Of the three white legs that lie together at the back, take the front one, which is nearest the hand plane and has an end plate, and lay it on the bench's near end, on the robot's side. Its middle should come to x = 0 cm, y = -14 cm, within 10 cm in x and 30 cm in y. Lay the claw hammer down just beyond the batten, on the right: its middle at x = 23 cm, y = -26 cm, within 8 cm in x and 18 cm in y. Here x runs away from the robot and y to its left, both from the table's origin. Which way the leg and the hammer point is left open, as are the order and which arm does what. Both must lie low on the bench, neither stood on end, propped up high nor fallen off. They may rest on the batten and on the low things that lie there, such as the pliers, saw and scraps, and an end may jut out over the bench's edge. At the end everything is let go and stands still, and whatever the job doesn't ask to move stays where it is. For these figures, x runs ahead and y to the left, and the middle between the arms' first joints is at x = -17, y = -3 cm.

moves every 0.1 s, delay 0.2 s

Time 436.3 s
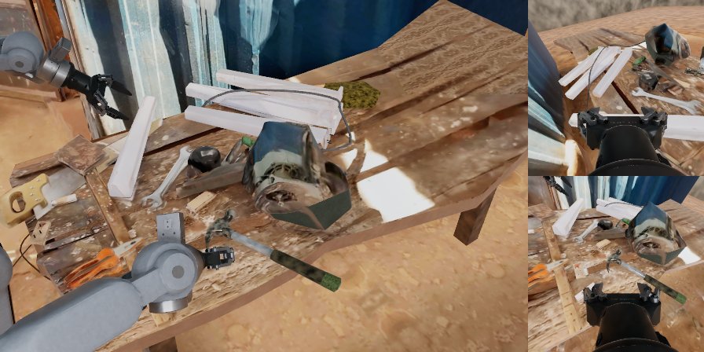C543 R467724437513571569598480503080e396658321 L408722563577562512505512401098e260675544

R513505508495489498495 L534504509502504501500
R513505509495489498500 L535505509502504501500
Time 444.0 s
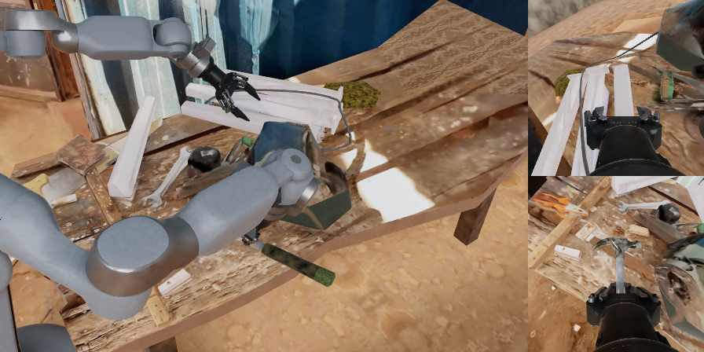C543 R484737457476592532552484584019e446650366 L487737577572568489463525411079e352663549

L503524502499499502460e542488462
L495512509500498502460e520491481
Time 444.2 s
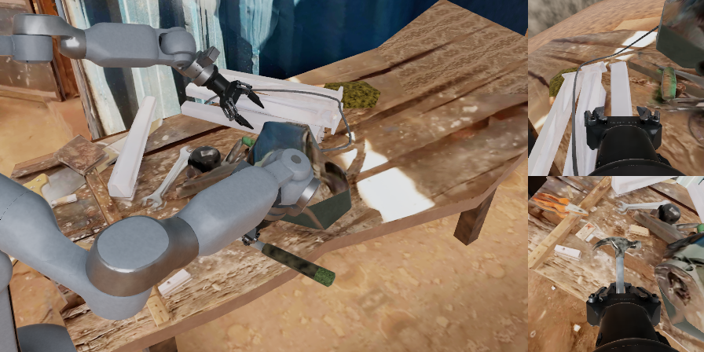C543 R484737457476592532552484584019e446650366 L491744574573567487462525411079e362662541

L493504514500498501460
L497503504500500501460
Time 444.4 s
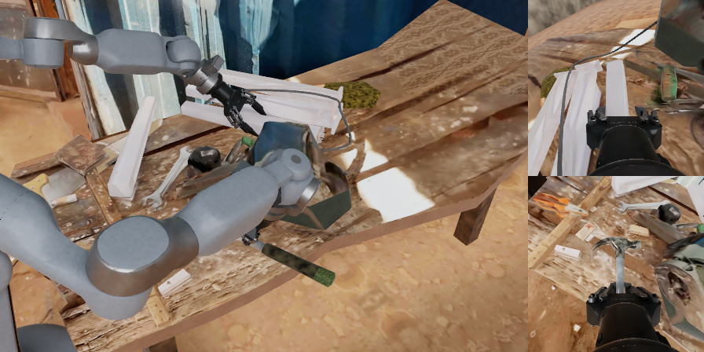C543 R484737457476592532552484584019e446650366 L491746575572568488462524411054e367660536

L497503503500500501460
L497503503500500501460e496502503
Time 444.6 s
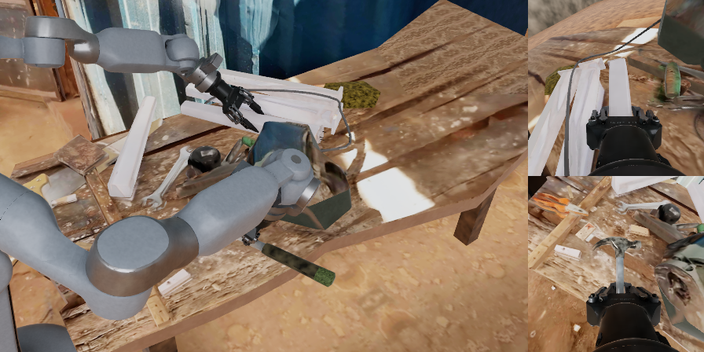C543 R484737457476592532552484584019e446650366 L491746575572568488462524411054e368659535

L493492501e467514530
L489482500e450517544
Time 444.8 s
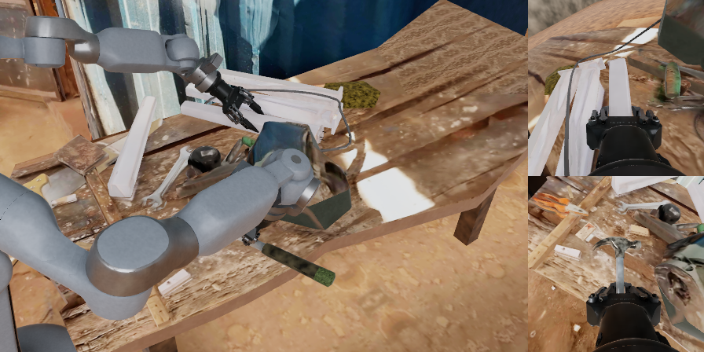C543 R484737457476592532552484584019e446650366 L491746575572568488462524411054e367660537

L487464494e445512545
L495450482500503497490
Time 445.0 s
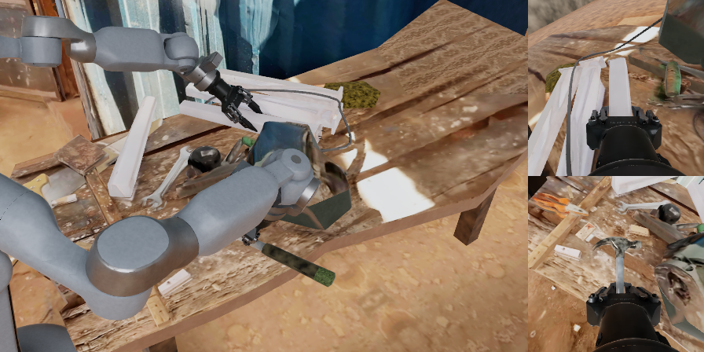C543 R484737457476592532552484584019e446650366 L486746579570570490464523409054e359662544

L504446476500504495490
L503454481500504496490
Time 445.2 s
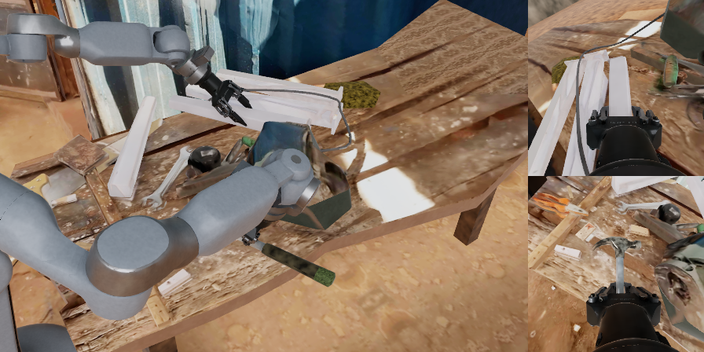C543 R484737457476592532552484584019e446650366 L482742580569572491465523409054e351664550

L502474489499502498490
L505485493
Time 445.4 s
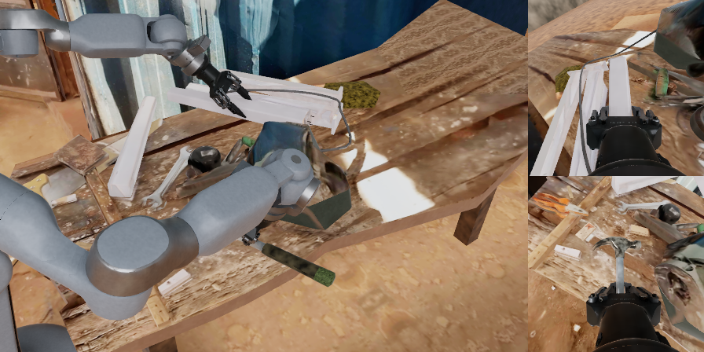C543 R484737457476592532552484584019e446650366 L481732576570570490463524410054e344663555

L507489494
L507489495
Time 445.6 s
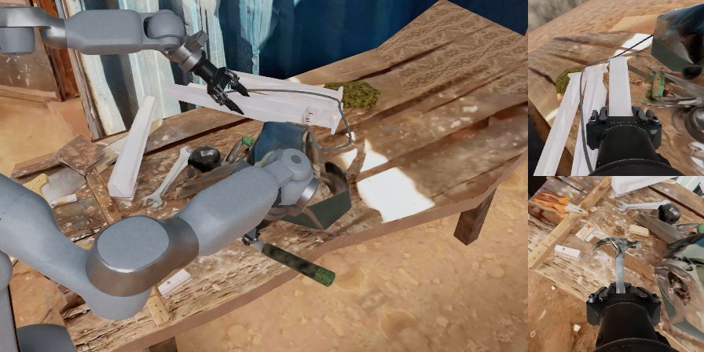C543 R484737457476592532552484584019e446650366 L481731576570570489463523410054e343663555

L507489495
L506492496
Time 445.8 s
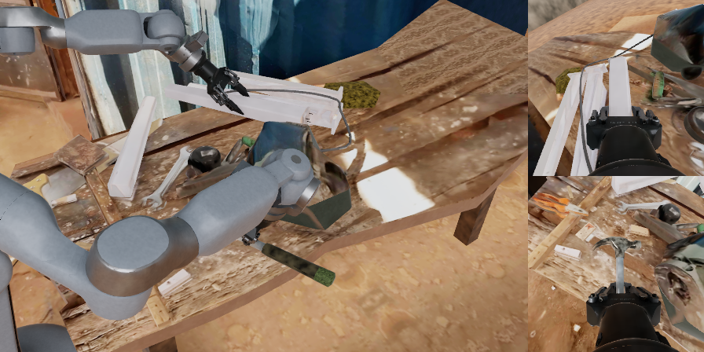C543 R484737457476592532552484584019e446650366 L481730575570570489463523410054e343663555

L504495497
L502498499
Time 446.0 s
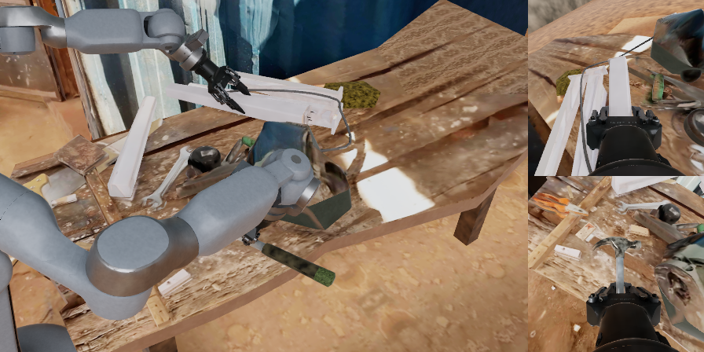C543 R484737457476592532552484584019e446650366 L482729575571569489463523410054e343663555

hold
hold
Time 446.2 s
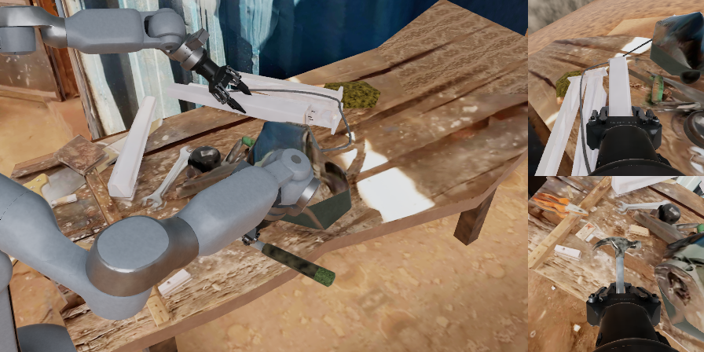C543 R484737457476592532552484584019e446650366 L482728574571569488463523410054e343663555

hold
hold
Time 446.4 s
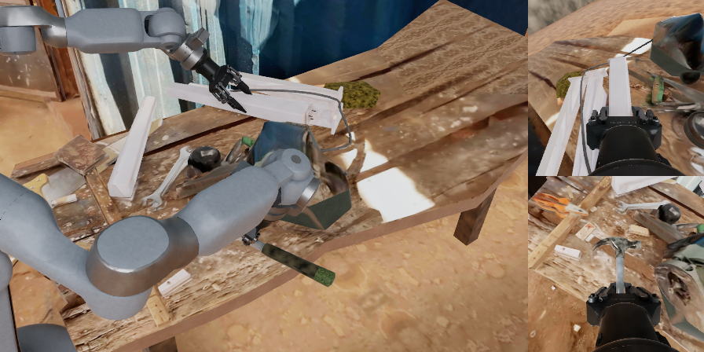C543 R484737457476592532552484584019e446650366 L483728574571569488463524410054e344663555

R488500500 L488497500501501500490
R477499500 L477494500
R465500500500501500490 L468494500500502500490
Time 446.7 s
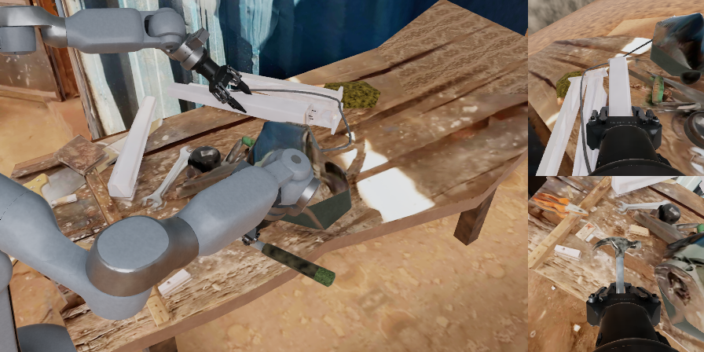C543 R483737457476592532552484584019e445650365 L482728574571569488462524410054e342663556

R461500500 L468493497
R458500499 L467492493500503500490
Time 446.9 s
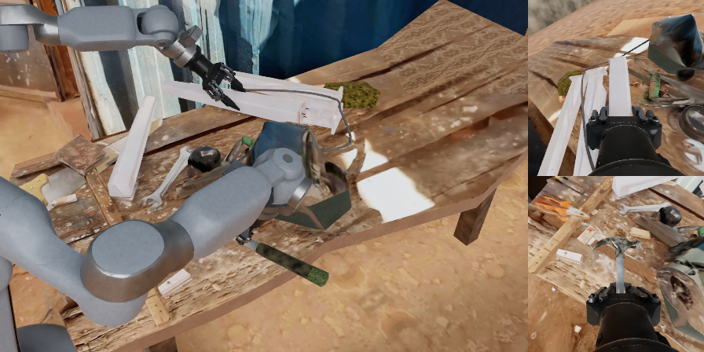C543 R478736457477592533554484583019e444649361 L475726575571569488462524411054e335663559

R459501500500500500490 L466492491500504500490
R460505499 L466493489500504500490
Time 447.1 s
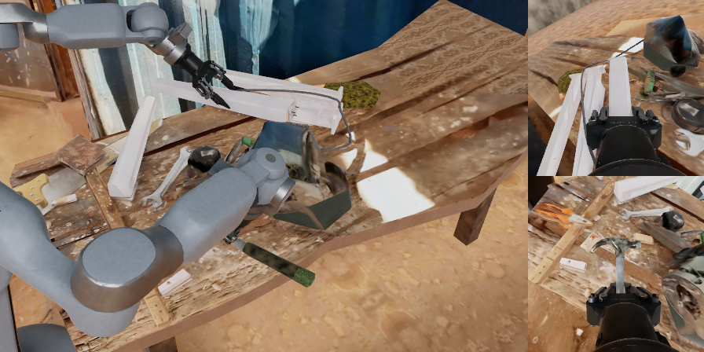C543 R470736457478592533554483582019e442648357 L468724575571569487460524411054e327663562

R460508498500500501490 L467495488500504500490
R473519498 L467496484500504500490
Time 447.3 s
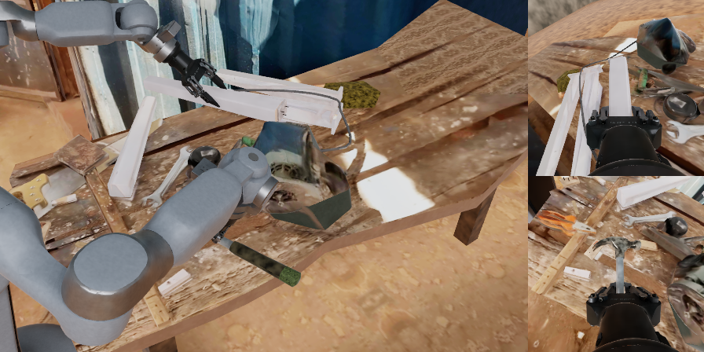C543 R463736457478591534555483582019e440648354 L461723574571569485458524412054e320663564

R485528498 L467496482500505500490
R494525498 L468497480500505500490
